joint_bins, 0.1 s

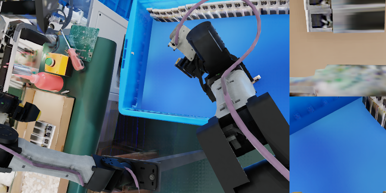R joints 30 107 46 20 -23 -12, 350 43 217, 41 68 -60, 81 -57 -10, 53. L joints 60 120 105 -81 -10 -108, 167 573 286, -21 0 -98, 22 97 -4, 81. Camera 147 -192 882, 11 48 -87, 6 -88 -47

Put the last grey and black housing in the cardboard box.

125 127 131 116 129 110 145 128 128 129 127 128 127 178
